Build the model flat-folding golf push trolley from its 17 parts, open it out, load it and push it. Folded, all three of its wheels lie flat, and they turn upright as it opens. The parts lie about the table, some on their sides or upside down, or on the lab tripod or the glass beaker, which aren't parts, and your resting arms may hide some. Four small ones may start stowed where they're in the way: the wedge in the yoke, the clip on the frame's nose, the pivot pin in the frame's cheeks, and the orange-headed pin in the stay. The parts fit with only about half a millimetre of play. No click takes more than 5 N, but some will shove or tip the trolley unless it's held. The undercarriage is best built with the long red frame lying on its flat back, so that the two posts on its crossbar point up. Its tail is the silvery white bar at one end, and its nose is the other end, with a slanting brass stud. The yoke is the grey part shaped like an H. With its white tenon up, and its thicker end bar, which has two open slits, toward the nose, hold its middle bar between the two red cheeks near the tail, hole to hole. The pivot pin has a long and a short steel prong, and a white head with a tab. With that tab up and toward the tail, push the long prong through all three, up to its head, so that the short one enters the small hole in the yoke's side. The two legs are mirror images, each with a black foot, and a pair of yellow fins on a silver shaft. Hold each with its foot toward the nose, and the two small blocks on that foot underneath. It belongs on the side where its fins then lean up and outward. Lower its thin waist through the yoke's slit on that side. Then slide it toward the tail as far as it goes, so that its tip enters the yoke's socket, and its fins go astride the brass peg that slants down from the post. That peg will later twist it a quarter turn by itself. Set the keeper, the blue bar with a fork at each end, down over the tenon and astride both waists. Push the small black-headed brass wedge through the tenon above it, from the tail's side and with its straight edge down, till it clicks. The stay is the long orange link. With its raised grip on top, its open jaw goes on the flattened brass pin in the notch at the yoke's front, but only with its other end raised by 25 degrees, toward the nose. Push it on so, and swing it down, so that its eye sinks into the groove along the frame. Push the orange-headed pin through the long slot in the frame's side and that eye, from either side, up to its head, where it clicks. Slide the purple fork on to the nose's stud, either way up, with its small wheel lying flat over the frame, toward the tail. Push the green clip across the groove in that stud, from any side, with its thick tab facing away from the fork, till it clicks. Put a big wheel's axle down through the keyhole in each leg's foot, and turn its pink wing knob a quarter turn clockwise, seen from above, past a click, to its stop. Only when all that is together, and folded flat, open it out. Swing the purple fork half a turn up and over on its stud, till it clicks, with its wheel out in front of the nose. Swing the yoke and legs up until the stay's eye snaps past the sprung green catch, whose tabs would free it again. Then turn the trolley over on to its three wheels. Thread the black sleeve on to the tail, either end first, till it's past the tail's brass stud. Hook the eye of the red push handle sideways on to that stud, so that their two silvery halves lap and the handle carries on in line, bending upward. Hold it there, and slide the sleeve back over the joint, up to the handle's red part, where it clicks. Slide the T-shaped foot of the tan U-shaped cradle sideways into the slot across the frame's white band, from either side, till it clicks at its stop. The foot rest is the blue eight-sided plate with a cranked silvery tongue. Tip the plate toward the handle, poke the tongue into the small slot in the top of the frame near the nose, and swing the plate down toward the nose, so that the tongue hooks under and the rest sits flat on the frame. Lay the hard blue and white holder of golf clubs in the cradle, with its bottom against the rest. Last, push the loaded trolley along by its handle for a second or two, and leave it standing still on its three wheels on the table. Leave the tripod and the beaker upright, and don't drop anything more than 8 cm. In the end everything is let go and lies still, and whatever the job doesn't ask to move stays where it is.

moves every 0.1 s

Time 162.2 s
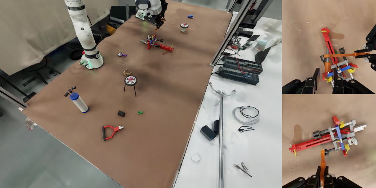C556 R537656539521591537426490567009e415552493 L546645560513597478428494431029e522549689

L504511493
L504506498
L501504499
L499502498
